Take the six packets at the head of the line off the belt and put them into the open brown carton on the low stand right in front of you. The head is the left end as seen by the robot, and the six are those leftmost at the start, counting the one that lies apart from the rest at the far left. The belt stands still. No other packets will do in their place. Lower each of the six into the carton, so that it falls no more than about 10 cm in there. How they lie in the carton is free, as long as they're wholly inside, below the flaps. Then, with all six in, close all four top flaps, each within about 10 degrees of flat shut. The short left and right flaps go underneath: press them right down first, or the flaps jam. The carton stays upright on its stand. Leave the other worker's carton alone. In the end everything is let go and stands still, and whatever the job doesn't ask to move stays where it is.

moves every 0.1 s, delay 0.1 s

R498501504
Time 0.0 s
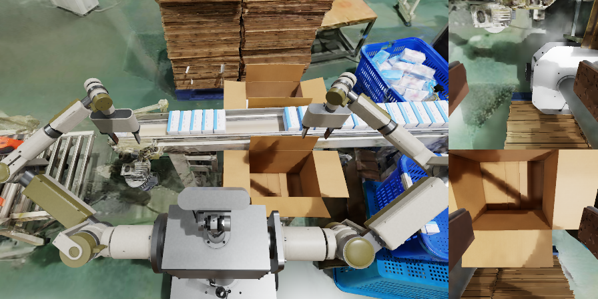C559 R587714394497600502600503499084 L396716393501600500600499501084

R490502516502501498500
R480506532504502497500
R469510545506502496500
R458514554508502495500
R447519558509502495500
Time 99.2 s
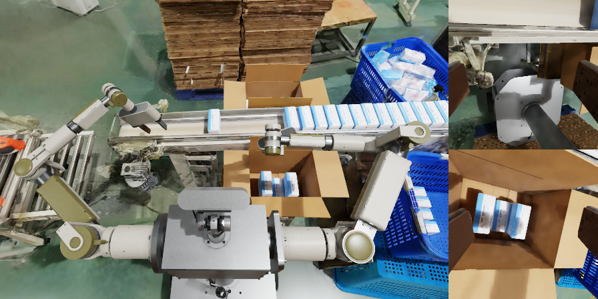C559 R558736395529590532591463520084 L416739424534593511594466499083

R500498500
hold
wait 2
R497500502
R489501510501501502500
R477502520501501504500
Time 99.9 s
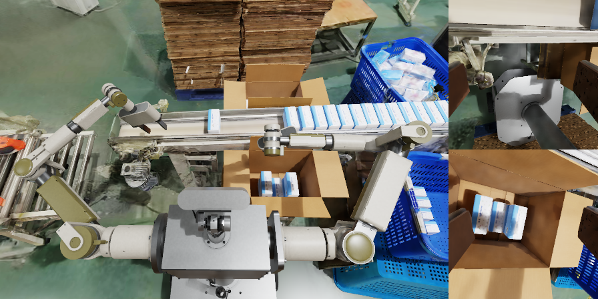C559 R557735396529590532591464520084 L416739424534593511594466499083

R467502529501502505500
R458504536502502506500
R451506540503502507500
R445508544503503507500
R440510546503503507500
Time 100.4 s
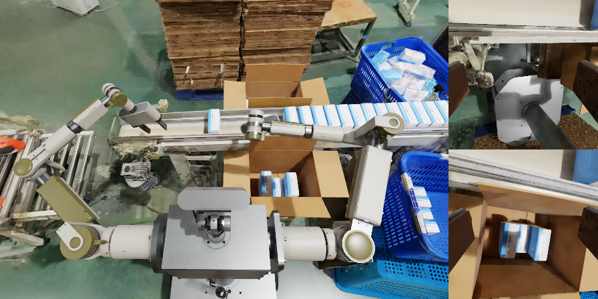C559 R536737415520591535595474514084 L416739424534593511594466499083

R439511544504503508500
R438513543504503508500
R440514540504503507500
R443515535504503506500
R448515529504503505500
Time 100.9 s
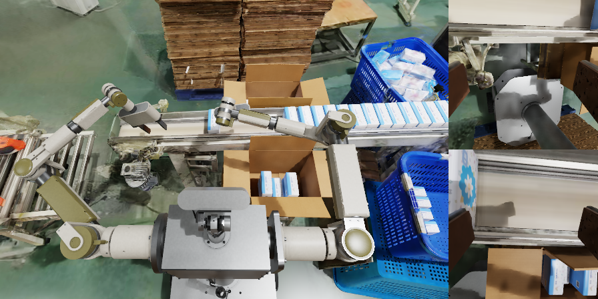C559 R504743440509590542599487506084 L416739424534593511594466499083

R453515525504503504500
R459514520504502503500
R466512514504502502500
R474510509503501502500
R481507506502501502500
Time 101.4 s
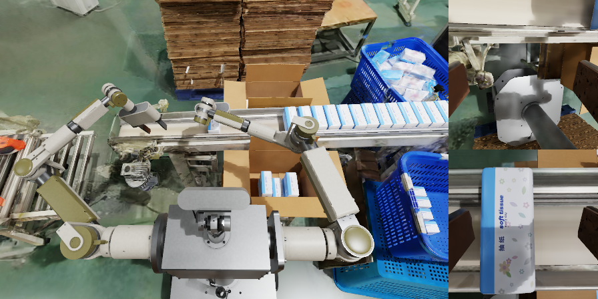C559 R483750452506587549600493500084 L416739424534593511594466499083

R489504503
R496502500
R500500500
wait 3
R502503500
R505505500
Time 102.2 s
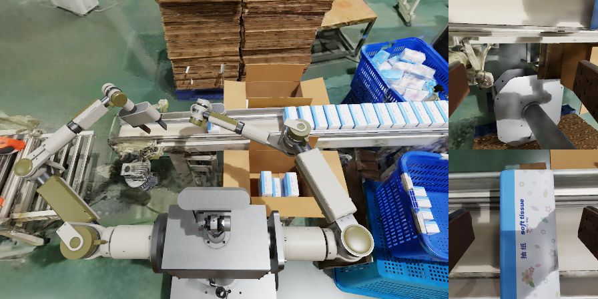C559 R479751453505587550600494500084 L416739424534593511594466499083

R504509500
R503513500
R501515499
R501515500
R501515500
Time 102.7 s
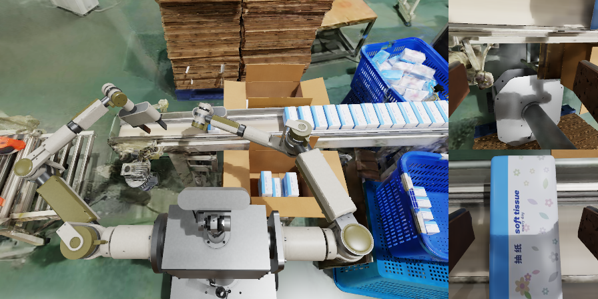C559 R480757453505586550600494500084 L416739424534593511594466499083

R501514499
R501514499
R501514500
R501509500
R501503500500500500460
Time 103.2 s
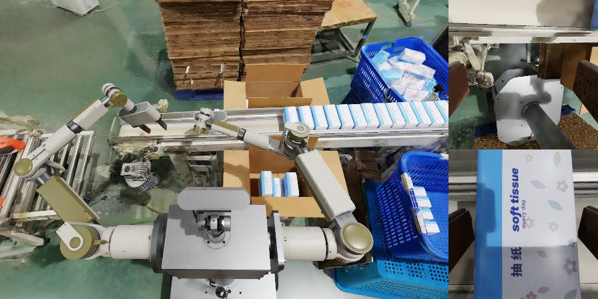C559 R481764453505587550600494500084 L416739424534593511594466499083

R500500500500500500460
R500500500500500500479
R500500500500500500487
R500500500500500500487
R500499500500500500487
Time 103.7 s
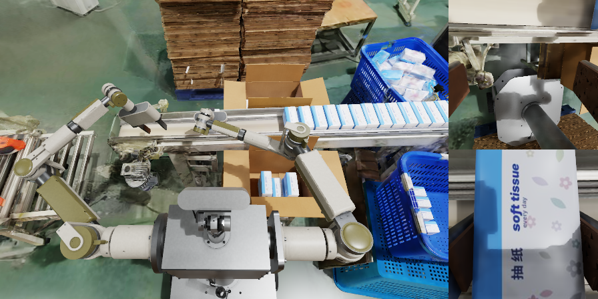C559 R481765453505587550600494500055 L416739424534593511594466499083

R500494500
R499488500
R499486501
R500485501
R499485500
R499485500
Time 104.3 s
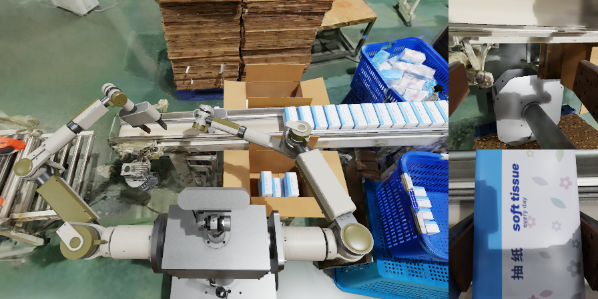C559 R481759453505587549600495500055 L416739424534593511594466499083

R499486500
R499486500
R499485501
R499485501
R499485500
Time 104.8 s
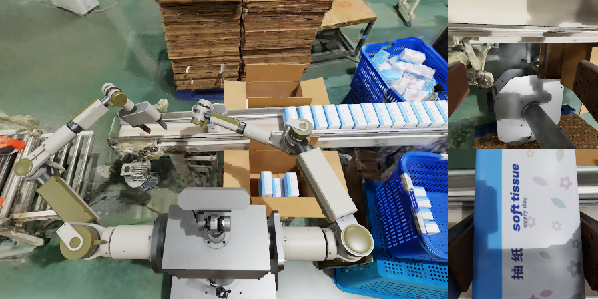C559 R480752453505587550600495500055 L416739424534593511594466499083

R499486500
R499491500
R500497500
hold
hold
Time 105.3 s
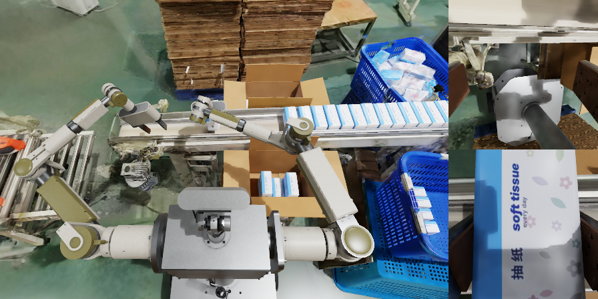C559 R480747453505587550600495500055 L416739424534593511594466499083

R499499498
R498497492499498500490
R498494484498496500490
R500491477497494499490
R502489470497493498490
R504488463497492498490
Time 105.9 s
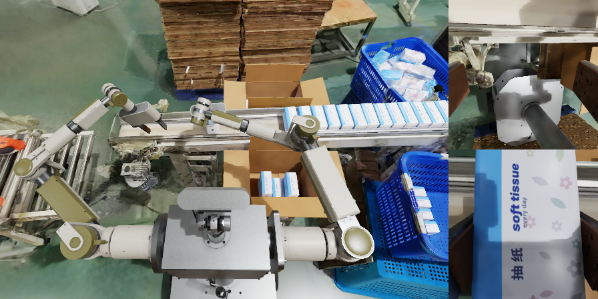C559 R479744442502589546599493509055 L416739424534593511594466499083

R509488455496490497490
R515489450495490496490
R521490446495490494490
R529491444496489493490
R534494443497489492490
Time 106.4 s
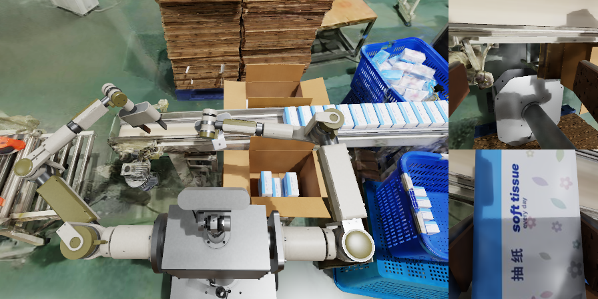C559 R487739413502593538595486529055 L416739424534593511594466499083

R541496443497490491490
R544498445497490491490
R545499450497491491490
R544501455498492491490
R541501462499493491490
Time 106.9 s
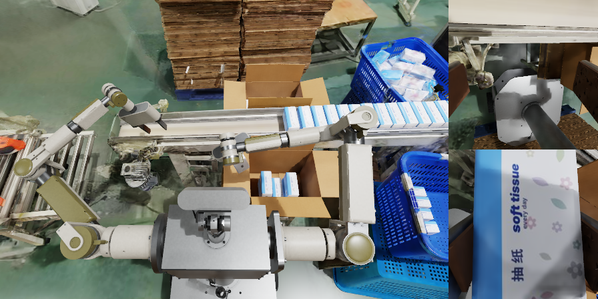C559 R508739386511594534585474546055 L416739424534593511594466499083

R535501470499495493490
R526501478500496495490
R516501488500498497490
R506500496
hold
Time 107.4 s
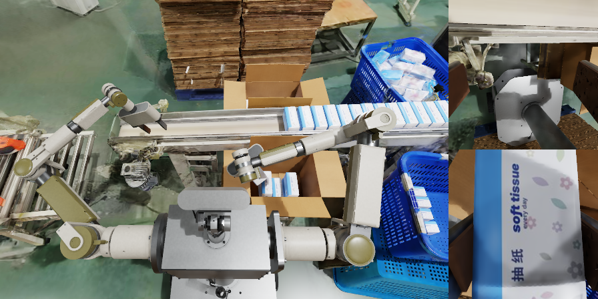C559 R522739374517593533578467552055 L416739424534593511594466499083

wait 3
R501504504499501502490
R505515515495506507490
R513531528490512512490
R527548538487518515490
R546566542486523514490
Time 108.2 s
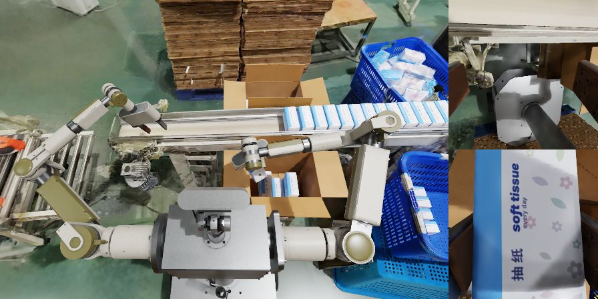C559 R525748383508597523588482544055 L416739424534593511594466499083

R564581536487525511490
R578589524488524507490
R584587510490522503490
R574570499493517500490
R549544494495510498490
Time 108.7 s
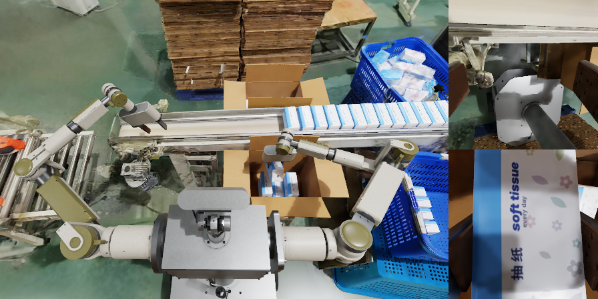C559 R561789397499600503600501505055 L416739424534593511594466499083

R520518495497504499490
R504503498
hold
hold
hold
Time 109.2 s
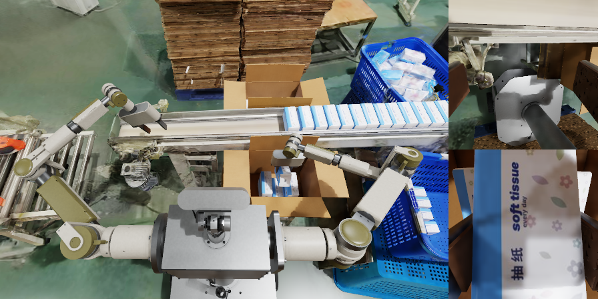C559 R570797395500600499600500499055 L416739424534593511594466499083

R500506500
R500512500
R500515499
R500515499
R500514499
R500514499
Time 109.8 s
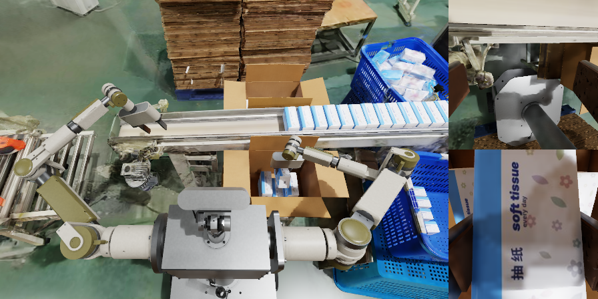C559 R570803395500600500600500499055 L416739424534593511594466499083

R500515499
R500509499
R500508500
R499512500
R499514499
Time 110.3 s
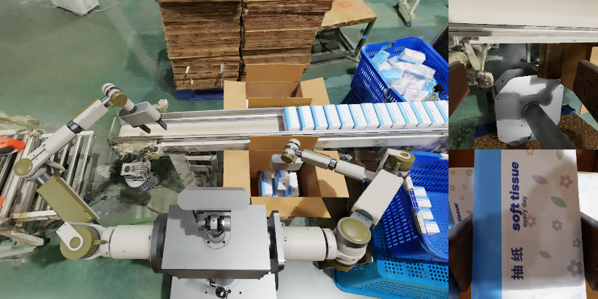C559 R570809396500600500600500499055 L416739424534593511594466499083

R500514499
R500513500
R500511499
R500510499
R500509499
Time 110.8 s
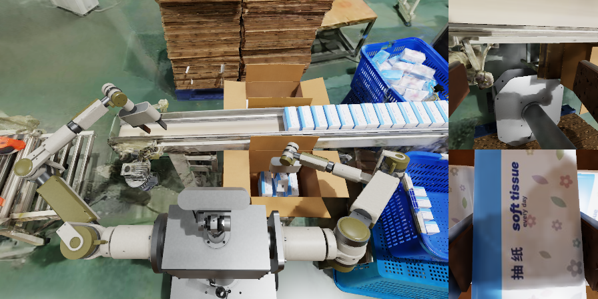C559 R570816396500600500600500499055 L416739424534593511594466499083

R500507499
R499504500500500500529
R499501500500500500529
R500500500500500500513
hold
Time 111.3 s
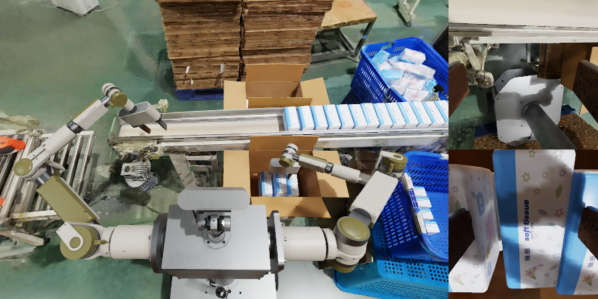C559 R570818395500600500600500499084 L416739424534593511594466499083

hold
hold
R500494499
R500488500
R500486501
R500486501
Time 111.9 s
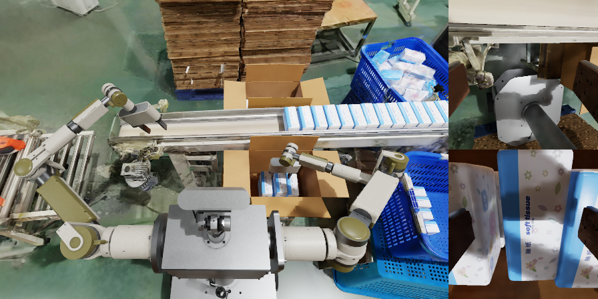C559 R569815395500600500600500500084 L416739424534593511594466499083

R500486500
R500491500
R500498501
hold
hold
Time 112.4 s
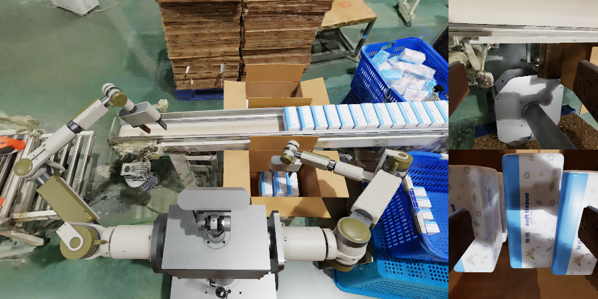C559 R569811395500600500600500500084 L416739424534593511594466499083

R504496501500501500500
R515487502498505500500
R528474503496510500500
R537460504494513500500
R540449502493515502500
R539439500494517505500
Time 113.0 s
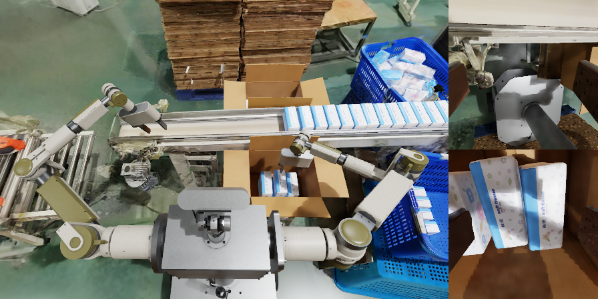C559 R582797395498600492599500484084 L416739424534593511594466499083

R535432495493517507500
R528429491494516510500
R520430488495514512500
R514434486496511512500
R507444487498508512500
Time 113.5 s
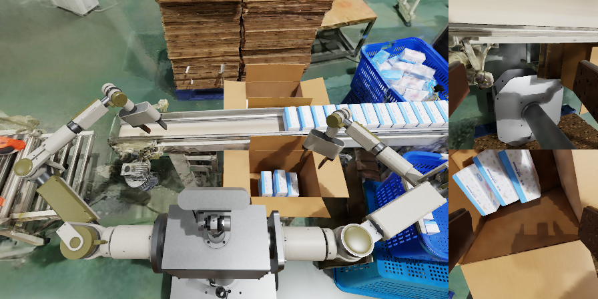C559 R596762389478596482589513457084 L416739424534593511594466499083

R505457490499506510500
R503474494499504506500
R502490498
R501498500
hold
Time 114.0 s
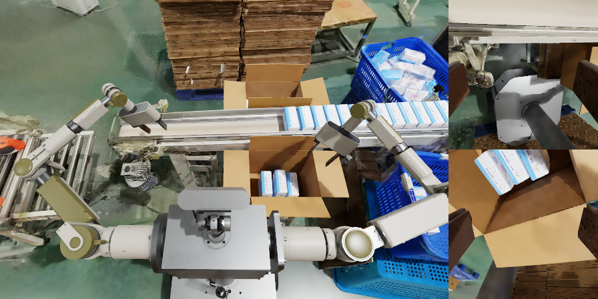C559 R598746386465592482584522450084 L416739424534593511594466499083

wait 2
R503502501499501500500
R510508505496507502500
R521517510491515505500
R533526513487520507500
R543533513485525507500
